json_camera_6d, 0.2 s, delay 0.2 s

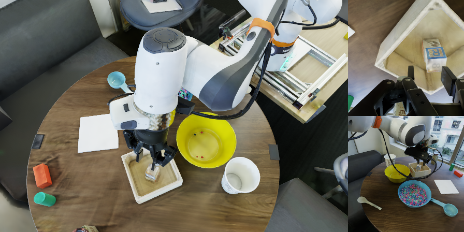R -71 119 594, -16 71 69, 88 42 -23, 42. Camera 677, 1 -46 -89
{"arm": {"position": [-0.071, 0.119, 0.594], "rotation": [0.452, -0.567, 0.689, 0.877, 0.424, -0.226], "gripper": 0.042}}

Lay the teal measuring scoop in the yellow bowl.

{"arm": {"position": [-0.084, 0.065, 0.619], "rotation": [0.745, -0.415, 0.523, 0.646, 0.645, -0.408], "gripper": 0.043}}
